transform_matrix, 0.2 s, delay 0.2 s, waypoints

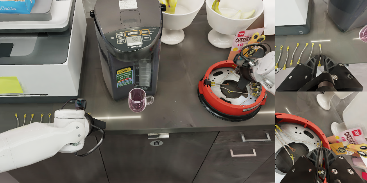R 649 -392 76, 66 6 -75, 65 -54 53, 1. L 477 161 24, 53 -3 -85, -7 -100 0, 13. Camera 17 12 869, 57 -3 -82, -6 -100 0
right matrix: 0.375 0.651 0.660 0.649 0.839 -0.541 0.057 -0.392 0.394 0.533 -0.749 0.076; gripper: 0.001
left matrix: 0.845 -0.065 0.531 0.477 -0.057 -0.998 -0.032 0.161 0.532 -0.003 -0.847 0.024; gripper: 0.013

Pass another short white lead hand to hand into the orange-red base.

right matrix: 0.379 0.646 0.663 0.653 0.835 -0.548 0.056 -0.394 0.399 0.532 -0.747 0.053; gripper: 0.000
left matrix: 0.842 -0.079 0.533 0.479 -0.068 -0.997 -0.041 0.163 0.535 -0.002 -0.845 0.012
